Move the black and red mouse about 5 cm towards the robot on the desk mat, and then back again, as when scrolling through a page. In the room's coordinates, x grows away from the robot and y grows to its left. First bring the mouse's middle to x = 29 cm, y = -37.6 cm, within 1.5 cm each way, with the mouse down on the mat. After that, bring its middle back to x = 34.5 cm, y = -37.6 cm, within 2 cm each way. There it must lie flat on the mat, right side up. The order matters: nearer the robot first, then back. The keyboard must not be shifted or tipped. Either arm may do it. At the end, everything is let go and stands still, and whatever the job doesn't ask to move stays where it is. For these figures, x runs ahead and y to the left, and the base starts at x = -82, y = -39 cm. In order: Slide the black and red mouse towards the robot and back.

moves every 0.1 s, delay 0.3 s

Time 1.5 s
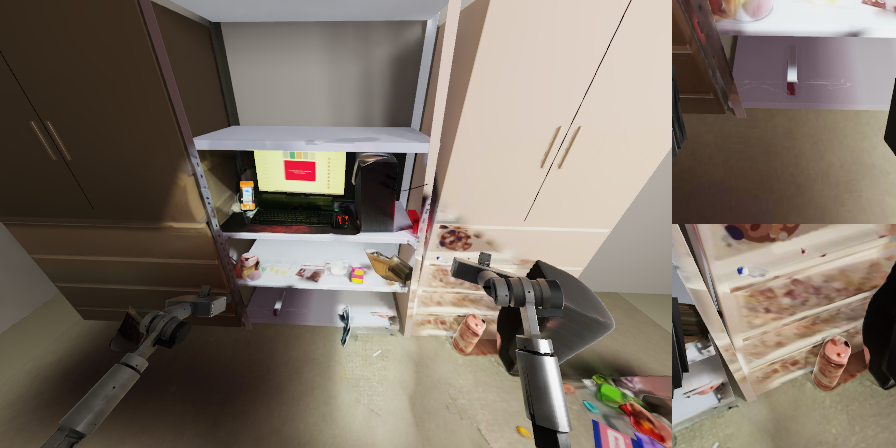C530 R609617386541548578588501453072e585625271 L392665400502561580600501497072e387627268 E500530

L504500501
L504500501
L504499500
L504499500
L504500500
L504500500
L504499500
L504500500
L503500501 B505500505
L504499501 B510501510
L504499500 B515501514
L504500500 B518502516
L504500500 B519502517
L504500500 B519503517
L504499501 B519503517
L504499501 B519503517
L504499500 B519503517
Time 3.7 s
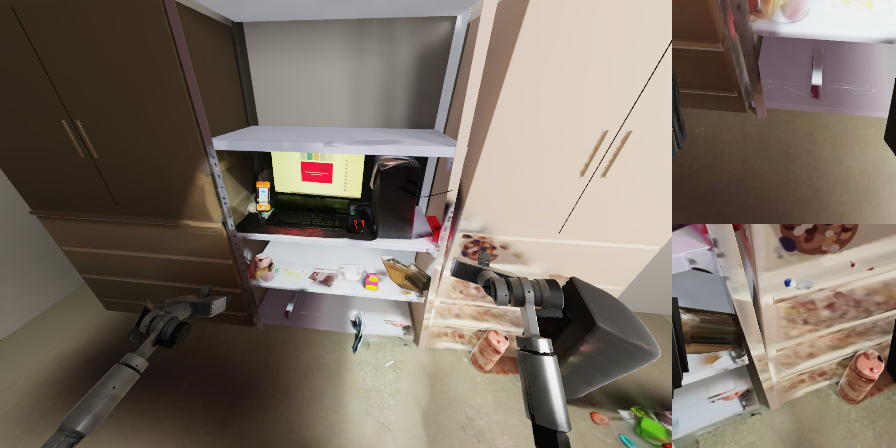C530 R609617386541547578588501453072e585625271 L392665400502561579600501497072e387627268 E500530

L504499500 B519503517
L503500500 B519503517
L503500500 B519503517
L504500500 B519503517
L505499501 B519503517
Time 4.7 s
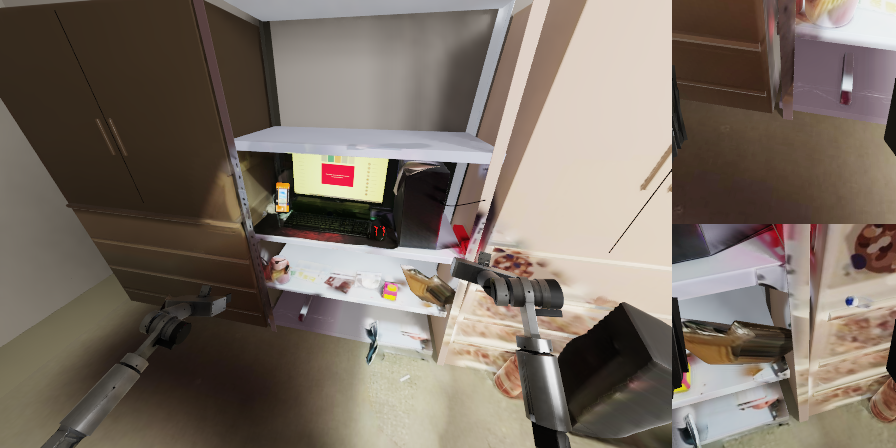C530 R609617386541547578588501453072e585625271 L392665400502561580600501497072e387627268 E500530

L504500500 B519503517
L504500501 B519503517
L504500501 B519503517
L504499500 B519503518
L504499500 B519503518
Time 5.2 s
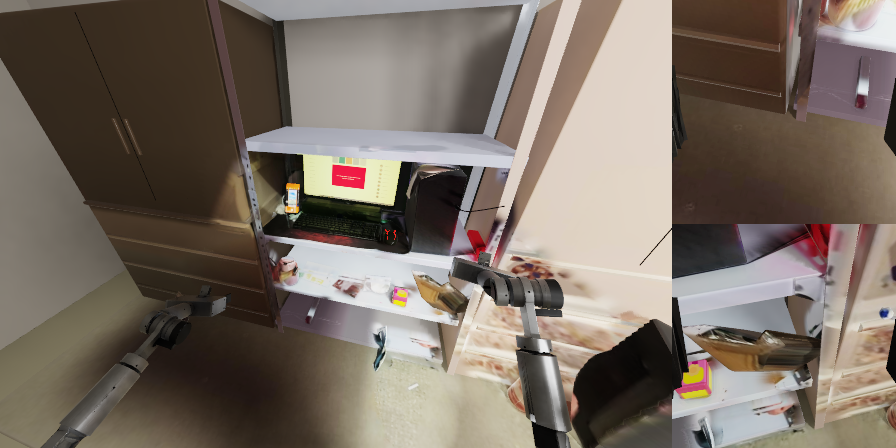C530 R609617386541547578588501453072e585625271 L392665400502561579600501497072e387627268 E500530

L504500500 B519503518
L504500500 B519503517
L504500500 B519503517
L504500501 B519503517
L504499501 B519503517
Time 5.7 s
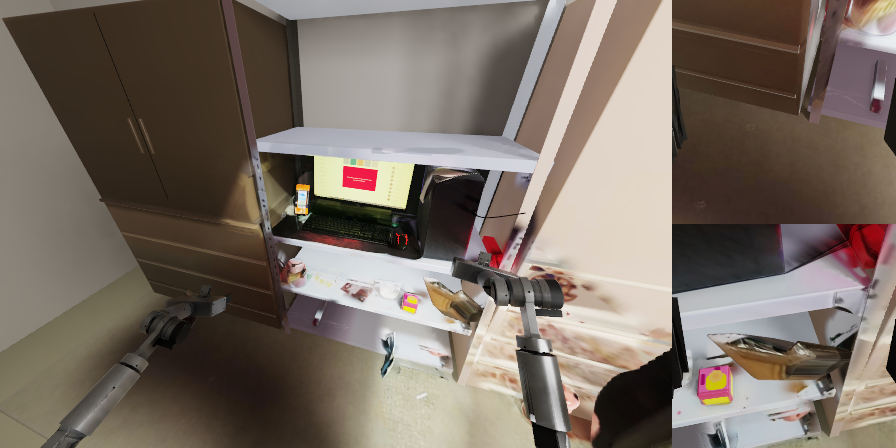C530 R609617386541547578588501453072e585625271 L392665400502561579600501497072e387627268 E500530

L503499500 B519503518
L503500500 B519503518
L504500500 B519503517
L504499500 B519502517
L504499500 B519502517
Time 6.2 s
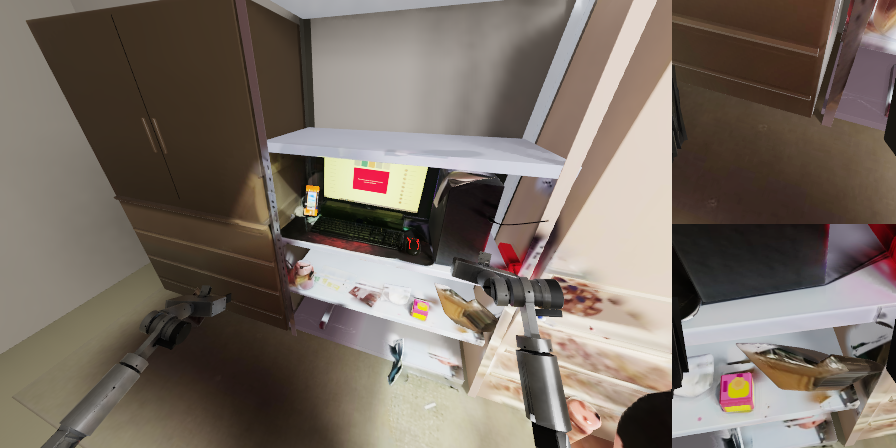C530 R609617386541547578588501453072e585625271 L392665400502561580600501497072e387627268 E500530

L504500501 B519502517
L504500501 B519503518
L504500500 B519503518
L504499500 B519503518
L504499500 B519503517
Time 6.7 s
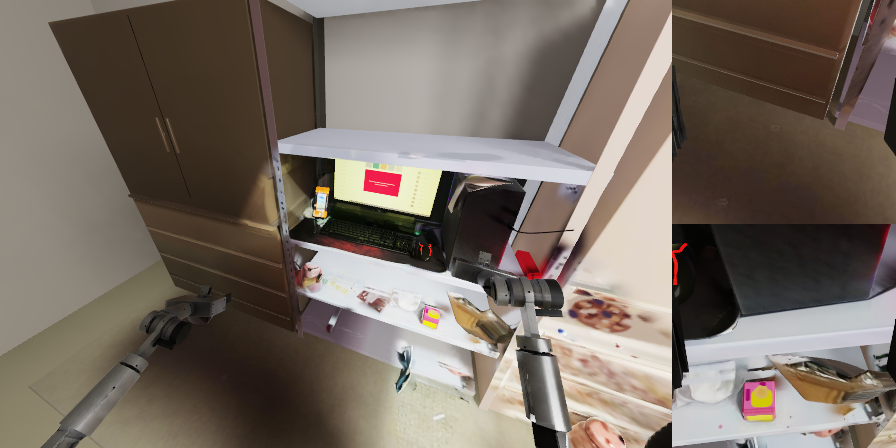C530 R609617386541547578588501453072e585625271 L392665400502561579600501497072e387627268 E500530

L504499501 B519503517
L504500501 B519503517
L504500500 B519503517
L504500500 B519503517
L504500500 B519503518
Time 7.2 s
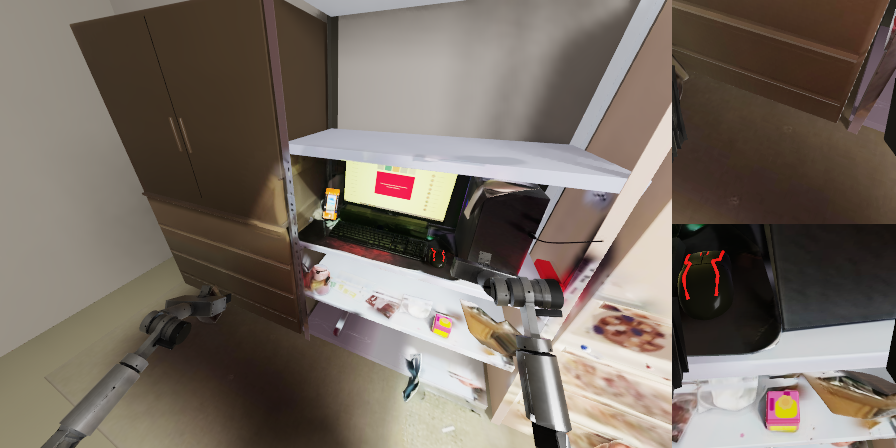C530 R609617386541547578588501453072e585625271 L392665400502561579600501497072e387627268 E500530

L504499500 B519503518
L504499500 B519502518
L504500501 B519502517
L504500501 B514502512
L504499500 B509501507
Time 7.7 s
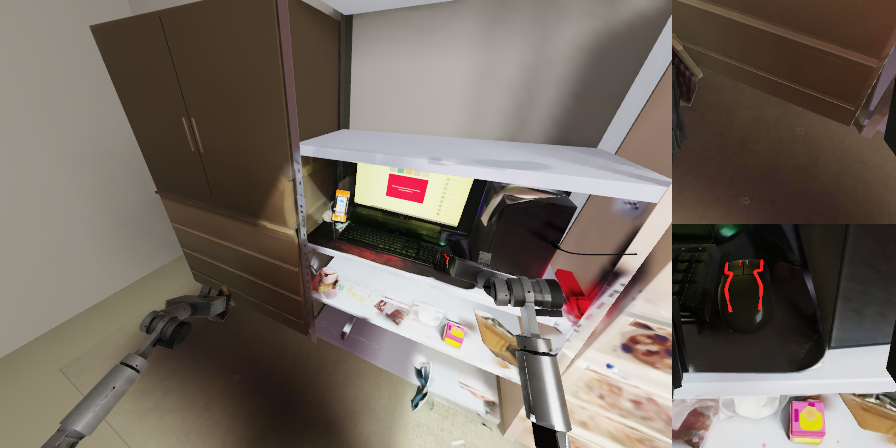C530 R609617386541547578588501453072e585625271 L392665400502561579600501497072e387627268 E500530

L503499500 B505501504
L504500500
L504500500
L504500500
L504499501
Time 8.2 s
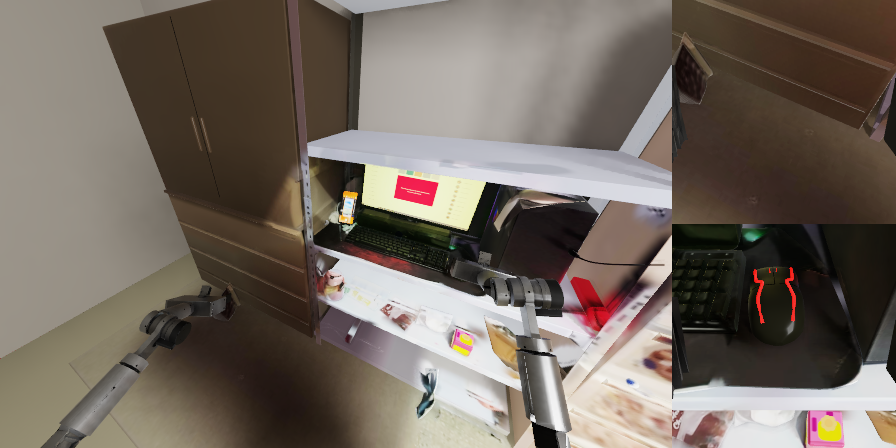C530 R609617386541547578588501453072e586625272 L392665400502561579600501497072e387627268 E500530

L504499501
R501503505500499500500e502500502 L504499500
R504512518498498499500e507499509 L504500500
R509523533497497498500e513498519 L504500500
R514529544497496499500e518496525 L504500501
R520533547496496501500e521494529 L504500501
R524532545496497502500e521492530 L504499500
R525528538497499503500e520491527 L504499500
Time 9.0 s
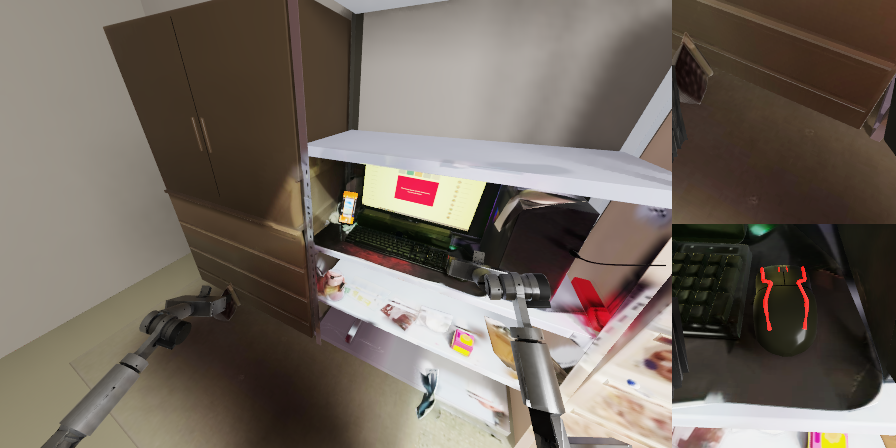C530 R611624396539549578590498456072e589624277 L392665400502561579600501497072e387627268 E500530

R522521529498499503500e516492521 L504500500
R515512518499500502500e510495512 L504500500
R506504507e504498505 L504499501
L504499501
L504500500
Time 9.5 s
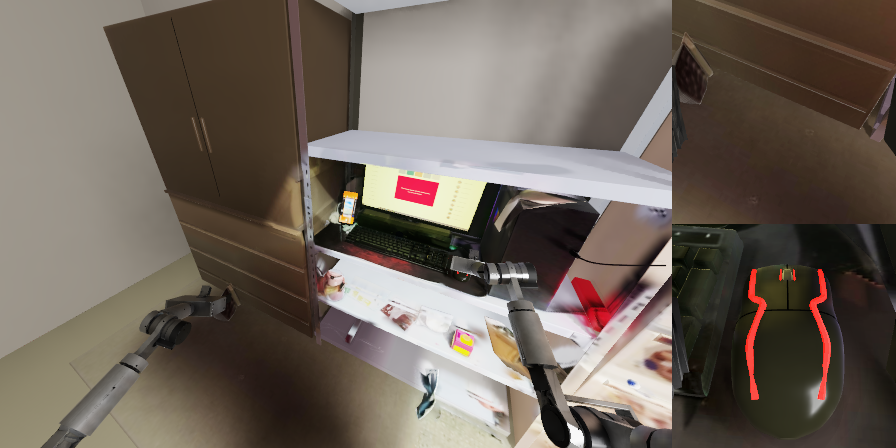C530 R622639415534555576592500460072e599620289 L392665400502561580600501497072e387627268 E500530

L504500500
L503500500
L504499500
L504499501
L504500501
L504500500
L504499500
L504499500
L504499501
L504500500
L504500500
R502508505e502499501 L504500500
R505525515e504497506 L504499501
R506528516e505496507 L504499501
R503514507e502498504 L504499500
R501501502 L504500500
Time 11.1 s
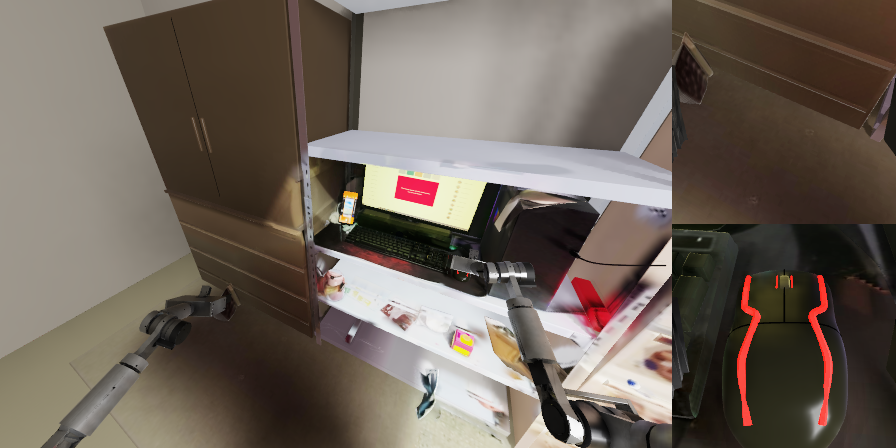C530 R624642418533555577592500460072e600619291 L392665400502561579600501497072e387627268 E500530

L504500500
L504500500
L504500501
L504500501
L504499500
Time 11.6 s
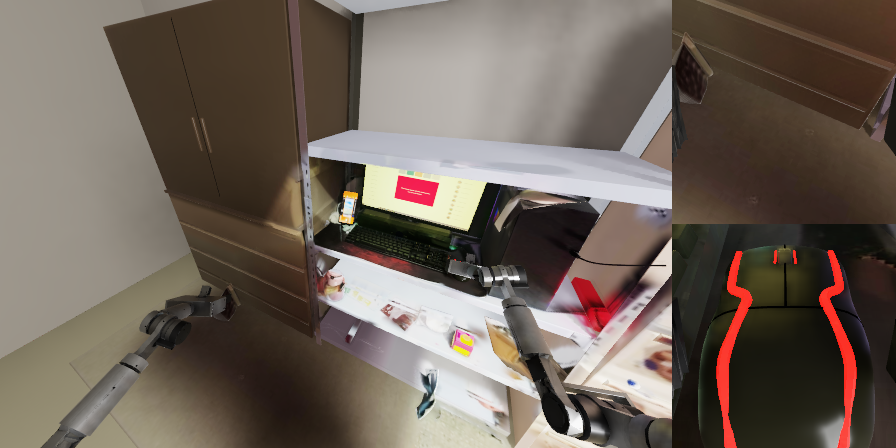C530 R625648421533556576592500460072e601619293 L392665400502561579600501497072e387627268 E500530

L504499500
L504499500
L503500500
L504500500
L504499501
L503500501
L504500500
L504500500
L504499500
R500500500500499500495 L504499500
R500500500500499500495 L504500501
R500500500500500500495 L504500501
R500500500500500500495 L504499500
R500500500500500500495 L504499500
R500500500500500500495 L504500500
R500500500500500500495 L504500500
R499500500500500501495 L504499501
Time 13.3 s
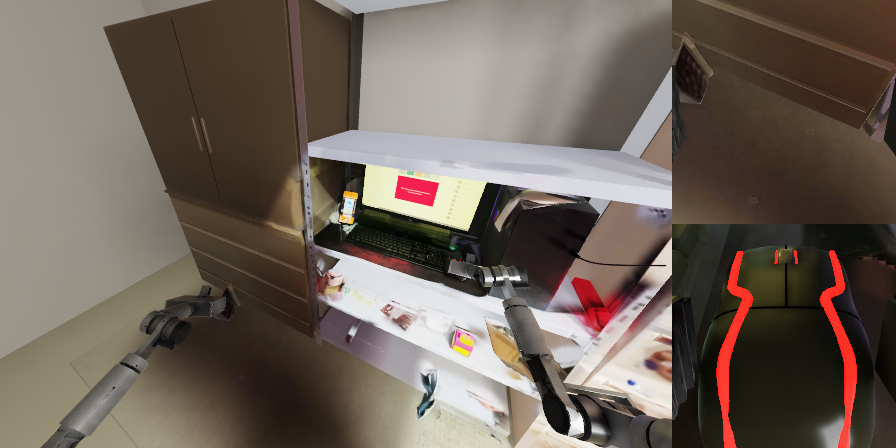C530 R625648421533556576592500460063e601619293 L392665400502561579600501497072e387627268 E500530

R500500500501500500495 L504499501
R499500497501500500509 L504499500
R497501493 L504500500
R495501486 L504500500
R494501483 L503500500
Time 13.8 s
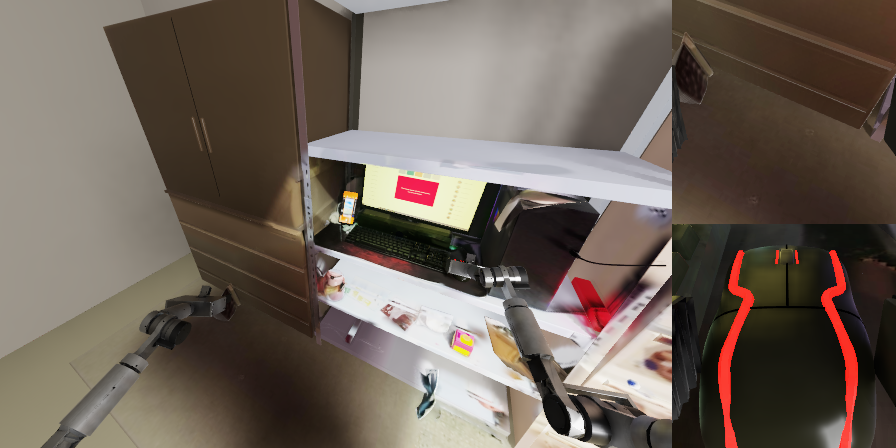C530 R625647421533555577592500460062e601619292 L392665400502561579600501497072e387627268 E500530

R496501487 L504500501
R496501490 L504499501
R496501490 L504499500
R496501491 L504500500
R497501492 L504500500
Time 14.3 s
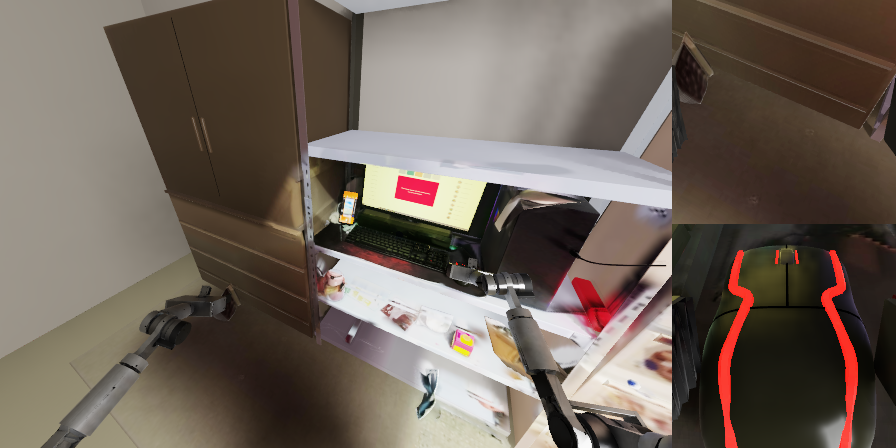C530 R623647414533555577592500460062e600621286 L392665400502561579600501497072e387627268 E500530

R498501494 L504499500
R499500496 L504499501
R499500496 L504500501
R498500496 L505500500
R498501496 L504499500
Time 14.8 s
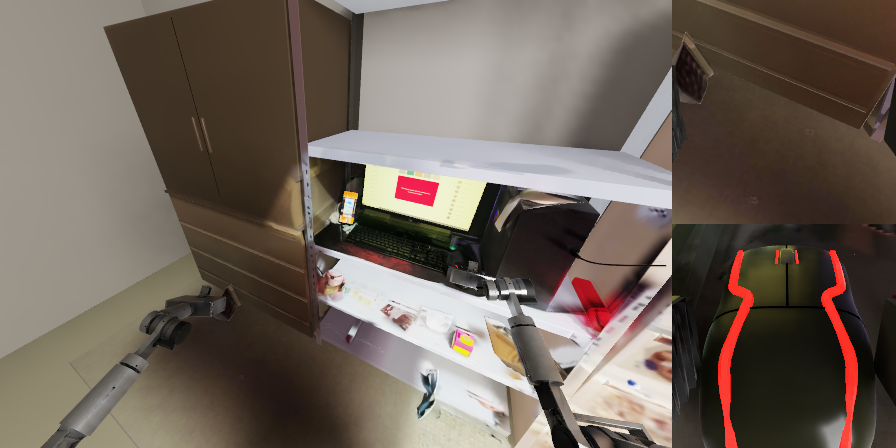C530 R622647411533554577592501461062e599623283 L392665400502561579600501497072e387627268 E500530

R498501496e506501498 L504499501
R499500497e506500499 L504500501
L504500500
L504500500
L504499500
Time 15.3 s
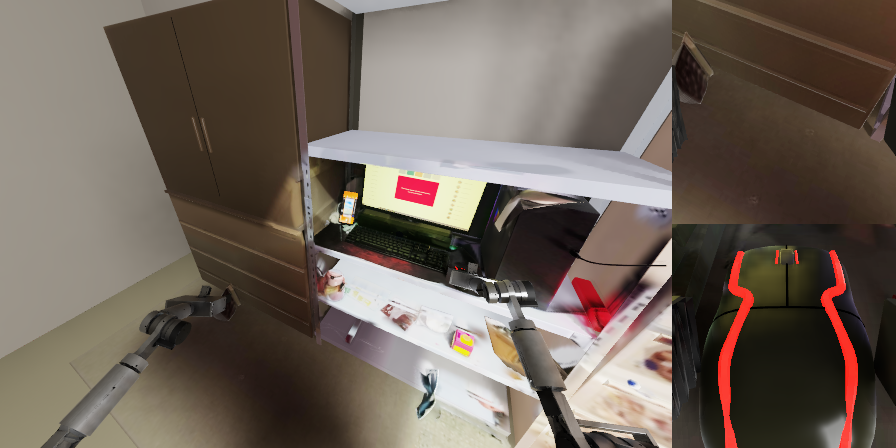C530 R620647409533554577592501461062e600623281 L392665400502561579600501497072e387627268 E500530

L504499500
L504500501
L504500501
L504499500
L504499500
L504500500
L504500501
L504500501
L504499500
R502500504500501500500 L504499500
R503500508 L504500500
R505500514500503500500 L504500501
R507500517500503500500 L504499501
R505499513 L504499500
R505499511500502500500 L504500500
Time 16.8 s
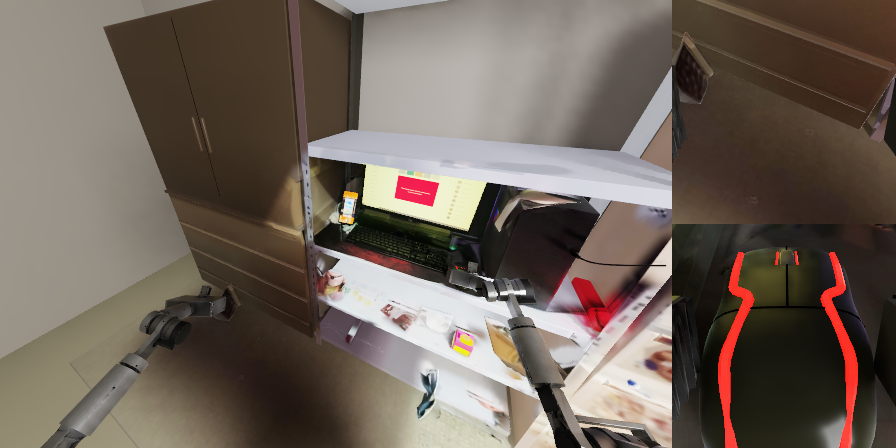C530 R621647410533554577592501460062e600623282 L392665400502561579600501497072e387627268 E500530

R504500510 L504500500
R503500509500502500500 L504499500
R503499508 L504499501
R502499507 L504500501
R502499504 L504500500
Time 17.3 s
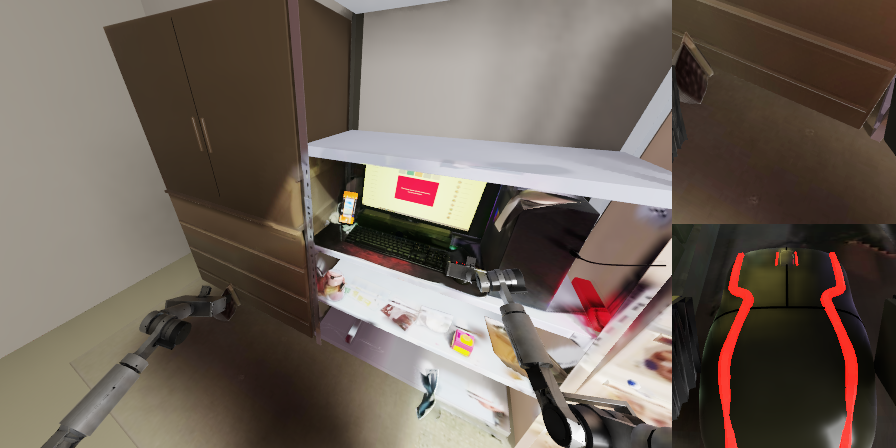C530 R624647417536554576590500456063e599620289 L392665400502561579600501497072e387627268 E500530

R501499504500501500500 L504500500
R501500504 L504500500
R502500504 L504499501
R502500505500501500500 L504499501
R501500503 L505499500
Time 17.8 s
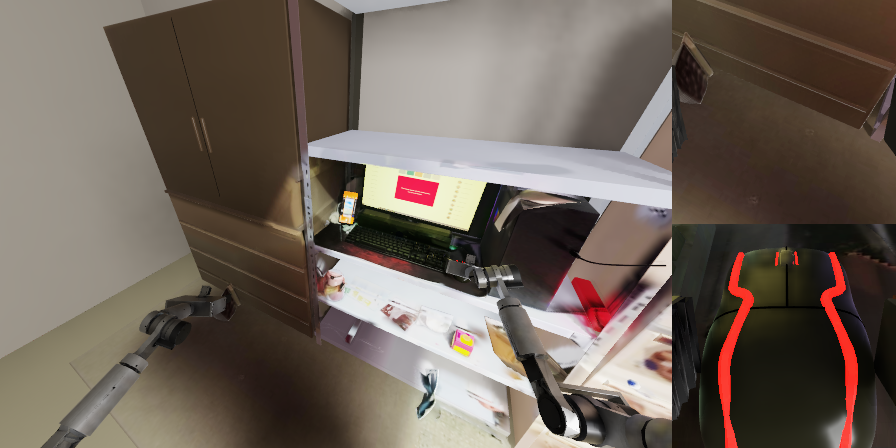C530 R625647420538554575589500454063e599619293 L392665400502561579600501497072e387627268 E500530

L504500500
L504500500
L504500500
L504499501
L504499501
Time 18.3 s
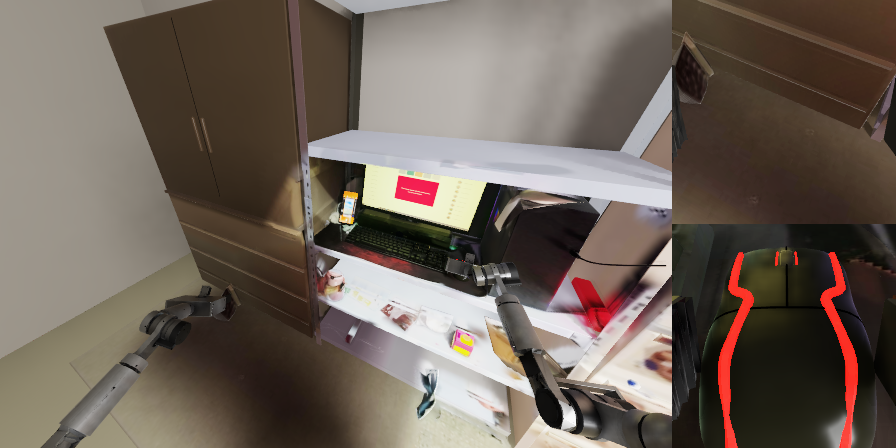C530 R626648421539554574589500454063e599618294 L392665400501561579600501497072e387627268 E500530

L504499500
L504500500
L504500501
L504500501
L504499500
L504499500
L504500500
R500500500500500500514 L504499501
R500500500500500500510 L504499501
L504500500
L504500500
L504499500
L504499501
R499487499 L504500501
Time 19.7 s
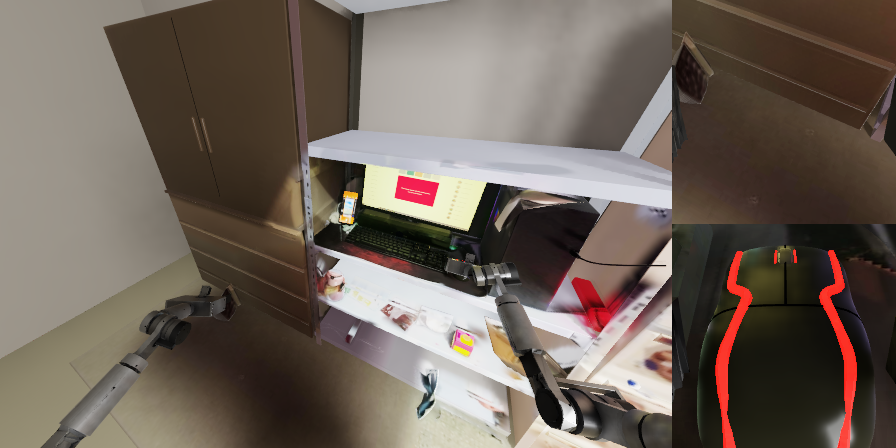C530 R626648421539554574589500454072e599618294 L392665400501561579600501497072e387627268 E500530

R498474497 L504500500
R495462492 L504499500
R493455488 L504499500
R495472493 L504500500
R498492499 L504500501
L504500501
L504500500
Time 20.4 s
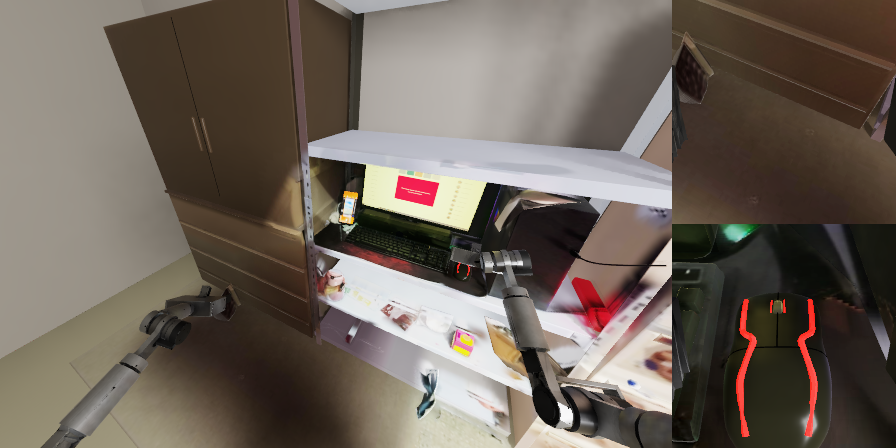C530 R625632418539555574588500453072e598617295 L392665400501561579600501497072e387627268 E500530

L504499500
L505499500
L504499501
L504500501
L504500500
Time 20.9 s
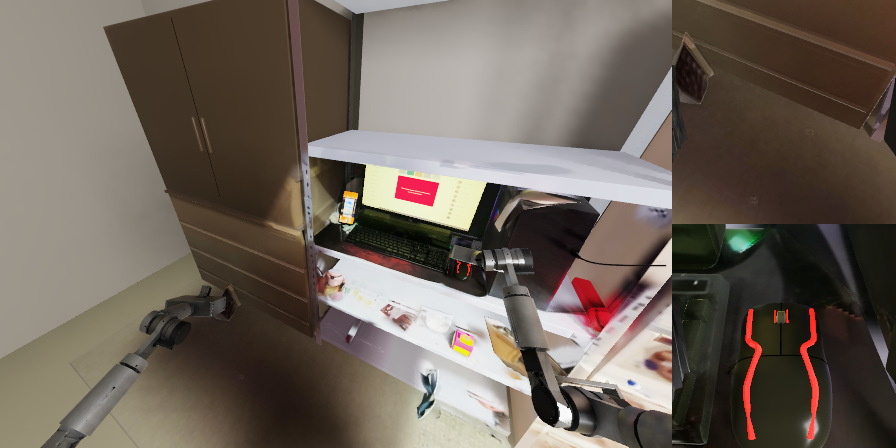C530 R625631417539554574588500453072e598617295 L392665400501561579600501497072e387627268 E500530

L504500500
L504500500
L504499501
L504499501
L504499500
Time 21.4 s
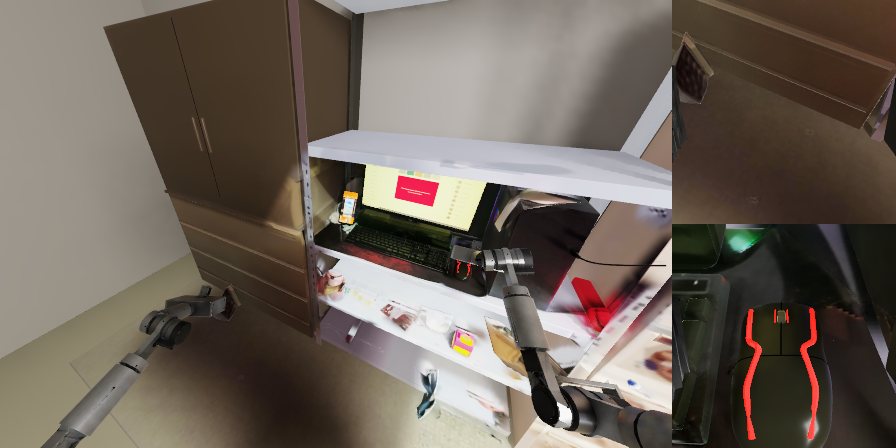C530 R625631417539554574588500453072e598617295 L392665400501561579600501497072e387627268 E500530

L504500500
L504500500
L504499501
L504499501
L504500500
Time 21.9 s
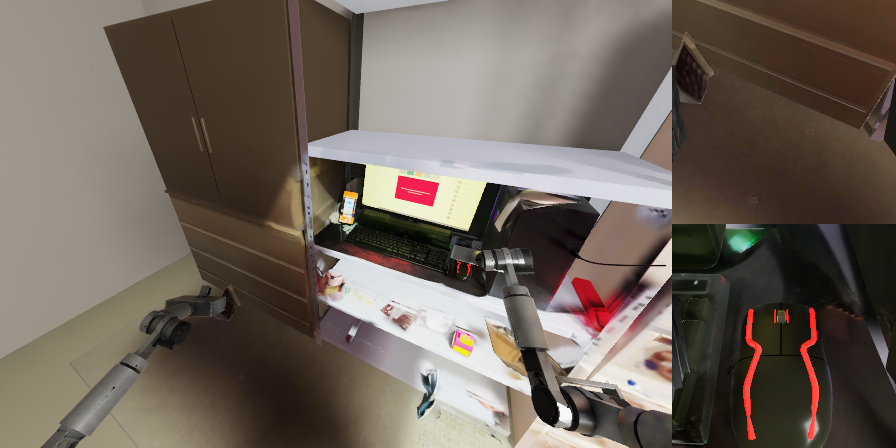C530 R625631417539554574588500453072e598617295 L392665400501561579600501497072e387627268 E500530

L504500500
L504500500
L504499501
L504499501
done
